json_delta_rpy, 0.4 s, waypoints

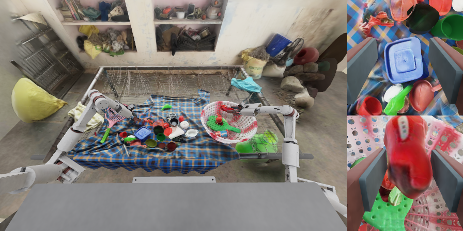R 678 -414 184, 60 42 -69, 67 -72 15, 41. L 591 243 206, 29 -31 -91, -74 -67 0, 48. Base. Camera 117 2 839, 61 0 -79, 0 -100 0

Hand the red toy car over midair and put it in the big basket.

{"right": {"position": {"x": 3.2, "y": -66.4, "z": -97.3}, "rotation": {"roll": 0.2, "pitch": -1.5, "yaw": -8.9}, "grip": 0.00}, "left": {"position": {"x": -10.6, "y": 131.6, "z": -34.4}, "rotation": {"roll": 4.3, "pitch": 0.5, "yaw": 21.6}, "grip": 0.61}, "base": {"forward": -0.1, "left": 0.0, "turn_left": 0.0}}
